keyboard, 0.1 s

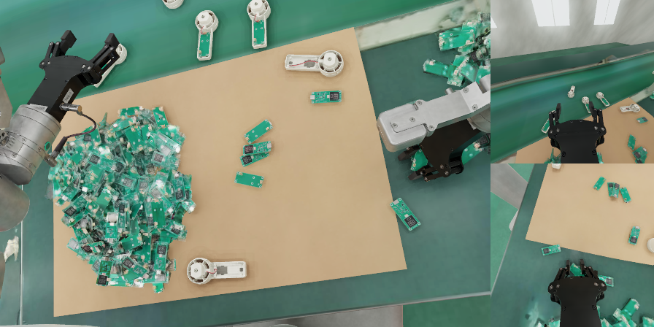R 56 685 179, -53 82 -20, -36 0 93, 26. L -381 502 343, 23 29 93, 97 -3 -24, 71. Camera 701, -27 93 27, 96 28 0

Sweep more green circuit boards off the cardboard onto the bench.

R> a1 r12 s2 x1
